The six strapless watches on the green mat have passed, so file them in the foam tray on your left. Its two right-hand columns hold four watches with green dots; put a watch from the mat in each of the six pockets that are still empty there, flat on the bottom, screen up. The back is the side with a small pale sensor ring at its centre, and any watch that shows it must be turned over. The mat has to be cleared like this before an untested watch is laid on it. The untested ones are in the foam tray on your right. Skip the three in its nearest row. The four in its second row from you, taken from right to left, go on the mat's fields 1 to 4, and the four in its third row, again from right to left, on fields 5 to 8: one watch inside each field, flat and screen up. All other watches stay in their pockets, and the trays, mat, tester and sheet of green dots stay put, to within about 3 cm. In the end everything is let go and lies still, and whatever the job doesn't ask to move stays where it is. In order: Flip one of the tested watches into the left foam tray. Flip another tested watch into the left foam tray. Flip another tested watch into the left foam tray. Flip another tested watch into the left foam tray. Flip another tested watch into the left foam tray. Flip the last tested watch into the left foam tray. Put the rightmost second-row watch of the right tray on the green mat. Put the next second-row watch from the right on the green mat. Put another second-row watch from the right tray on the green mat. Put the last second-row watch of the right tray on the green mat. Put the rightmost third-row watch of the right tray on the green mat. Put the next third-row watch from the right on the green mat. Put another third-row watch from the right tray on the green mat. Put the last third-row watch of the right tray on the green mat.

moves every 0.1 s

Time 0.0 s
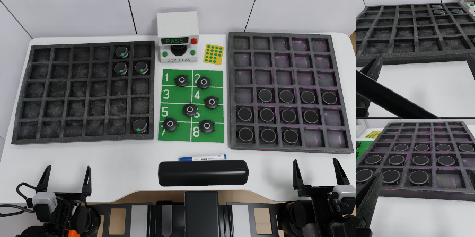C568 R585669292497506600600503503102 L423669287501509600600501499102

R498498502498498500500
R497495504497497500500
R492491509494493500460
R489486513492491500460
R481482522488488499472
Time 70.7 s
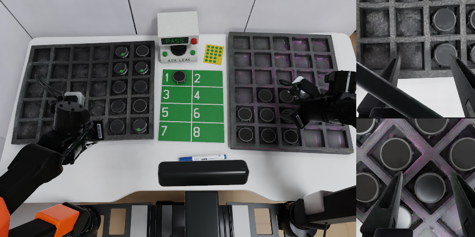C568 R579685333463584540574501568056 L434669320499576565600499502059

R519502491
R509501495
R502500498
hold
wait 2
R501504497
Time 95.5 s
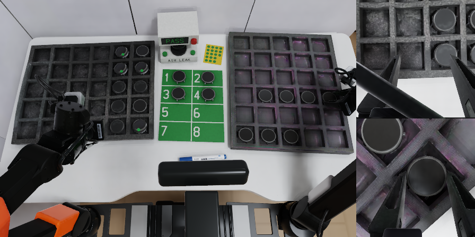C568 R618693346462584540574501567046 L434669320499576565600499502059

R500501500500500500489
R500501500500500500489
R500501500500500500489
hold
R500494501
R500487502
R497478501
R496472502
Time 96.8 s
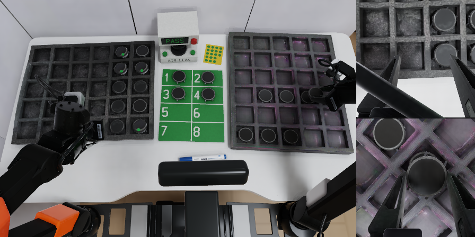C568 R603683345463584540576503565046 L434669320499576565600499502059

R424493495
R416492495501497499490
R412493494501496499490
R408494494502495500490
R406495494502496500490
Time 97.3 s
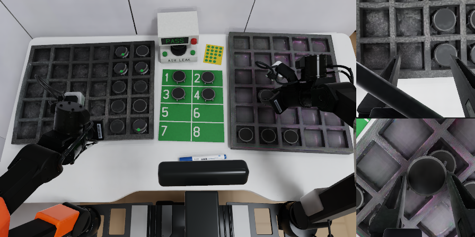C568 R559682342464585539576502565046 L434669320499576565600499502059

R406497494502496500490
R407499494501496500490
R411501495501496500490
R414501496501496501490
R423501496501497501490
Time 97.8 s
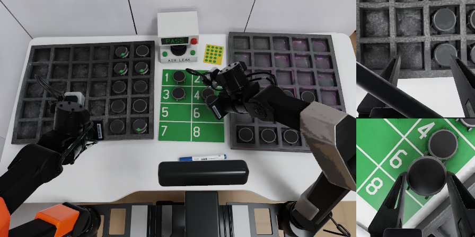C568 R518683339463584539575502566046 L434669320499576565600499502059

R430501496
R442503497
R451505498
R469511498
R480514499
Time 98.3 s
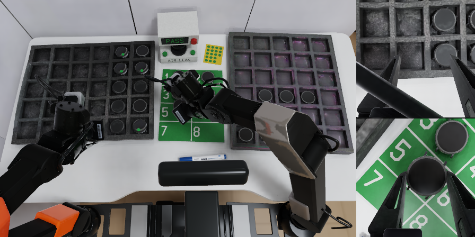C568 R495687337463584539574501568046 L434669320499576565600499502059

R491516500
R496518500
R499516498
R500514499
R500507499
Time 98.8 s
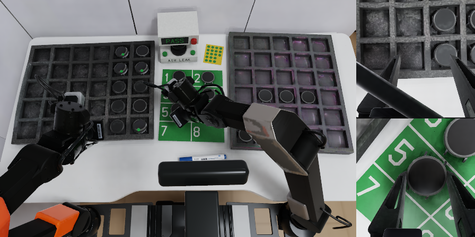C568 R494694337463584539574501568046 L434669320499576565600499502059

R499502500
hold
R499498501
R499498500
R499498500
R499498500
hold
R499499500500500500514
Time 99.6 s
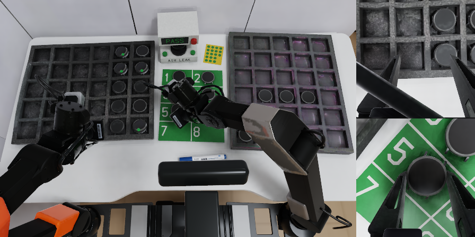C568 R494695337463584539574501568047 L434669320499576565600499502059

R499499500500500500511
R500493500500500500507
R500487500
R504481500
R508475501
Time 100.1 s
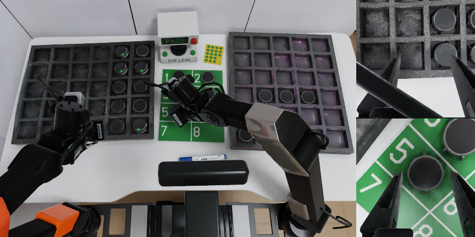C568 R495691336463585538574501568056 L434669320499576565600499502059

R523479502
R537487504
R556493505
R566496504
R577495505
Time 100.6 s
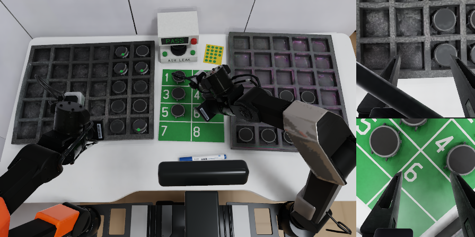C568 R513685339462584539573501569056 L434669320499576565600499502059

R583494505
R590495505
R593496505500503500500
R594500505499504500500
R592502504499504500500
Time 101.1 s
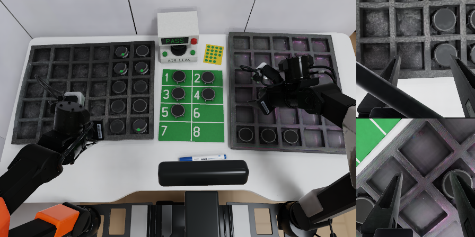C568 R559683343462584539572501569056 L434669320499576565600499502059

R587504504499504500500
R583503504499504501500
R572503505499504501500
R565505504498503500500
R548504503
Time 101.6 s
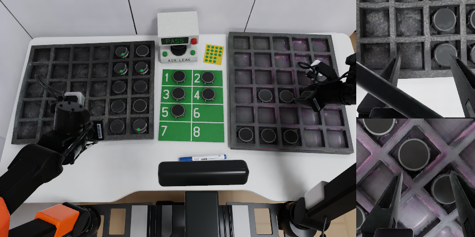C568 R591684345463584539573501568056 L434669320499576565600499502059

R537503503
R519501501
R508501501
hold
hold
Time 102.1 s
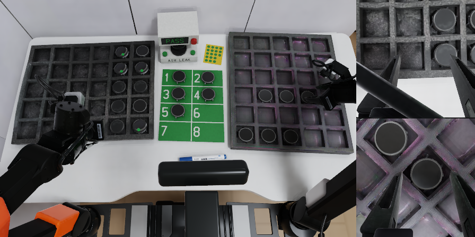C568 R600685347463584539574501567056 L434669320499576565600499502059

hold
R500504500
R501508499
R501514500
R501519499500501501500
R500519498
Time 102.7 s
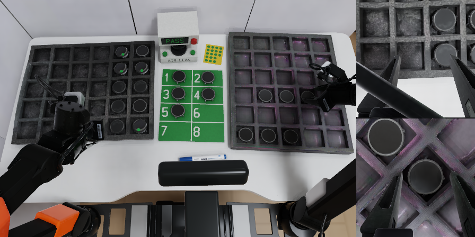C568 R600689347463584540574500567056 L434669320499576565600499502059

R500516498
R500510499499500501491
R500507499499500500491
R500505499499500500494
hold
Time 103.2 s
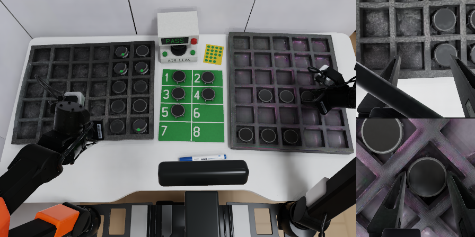C568 R601693347462584540574501567047 L434669320499576565600499502059

R500501499500500500487
R500501499500500500487
R500501499499501500488
R500501499499501500489
R500501500500500500489
hold
R500495500
R500488501
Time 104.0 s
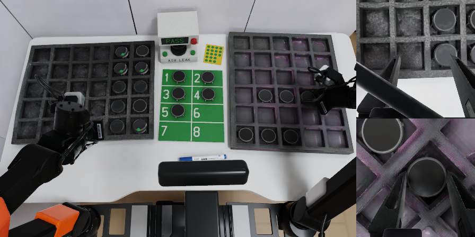C568 R601692346462584539574502567046 L434669320499576565600499502059

R497478501
R494471503
R479474501
R465481499
R446487496
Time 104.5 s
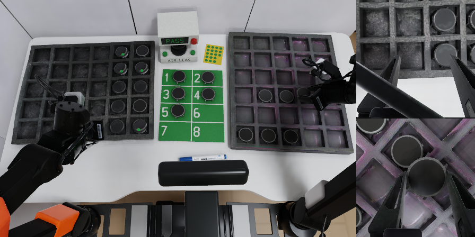C568 R591684346463584539576503565046 L434669320499576565600499502059

R435489494
R424490492502497500490
R418491491502496500490
R415495490502496500490
R414497490502496501490
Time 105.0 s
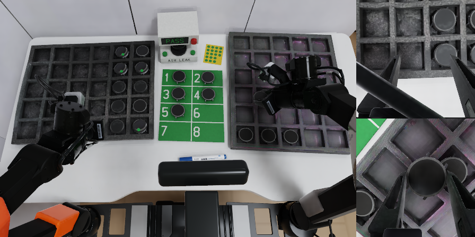C568 R555682341464585539576502565046 L434669320499576565600499502059

R417499490502496501490
R421501491502496501490
R433505493501497500490
R442507495501497501490
R460511498
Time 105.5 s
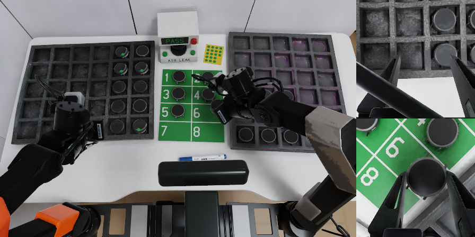C568 R525684336463585539575502567046 L434669320499576565600499502059

R474515499
R489517500
R496518500
R499516500
R499513500
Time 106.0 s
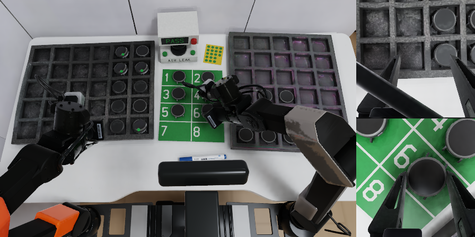C568 R519693336462584539574502568046 L434669320499576565600499502059

R499506501
R500502501
R499498502
R499498501
R499498501
R499498501
